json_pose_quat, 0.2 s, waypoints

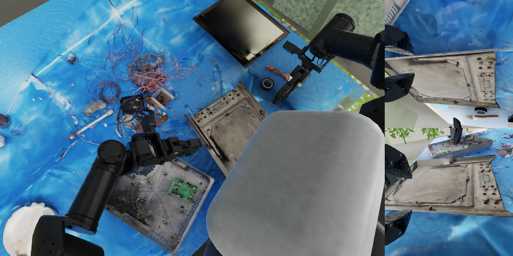R 235 -448 103, -8 79 -61, -8 -62 -78, 54. L 296 -76 107, -30 -68 -67, -12 -67 73, 31. Camera 161 67 931, 24 -20 -95, -64 -77 0
{"right": {"position": [0.235, -0.448, 0.103], "rotation": [0.438, -0.897, 0.018, 0.053], "gripper": 0.054}, "left": {"position": [0.296, -0.076, 0.107], "rotation": [0.389, 0.907, -0.116, -0.114], "gripper": 0.031}}

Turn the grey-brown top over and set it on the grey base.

{"right": {"gripper": 0.055}, "left": {"position": [0.284, -0.088, 0.110], "rotation": [0.397, 0.902, -0.108, -0.134], "gripper": 0.030}}
